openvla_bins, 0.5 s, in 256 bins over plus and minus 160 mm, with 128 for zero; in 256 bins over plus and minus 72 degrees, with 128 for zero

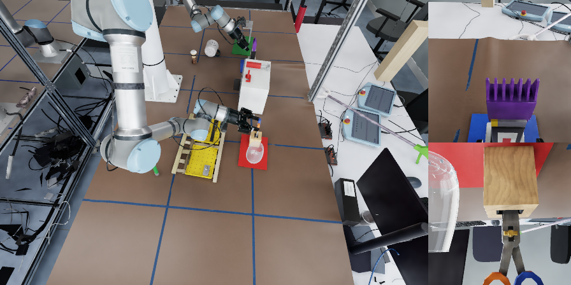R 219 -92 1100, 95 27 13, 16 -82 55, 66. L 229 -656 1505, 70 46 55, -7 81 -58, 59. Camera 1014, 1 -57 -82

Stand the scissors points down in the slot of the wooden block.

128 128 128 128 128 128 234 128 128 128 128 128 128 171
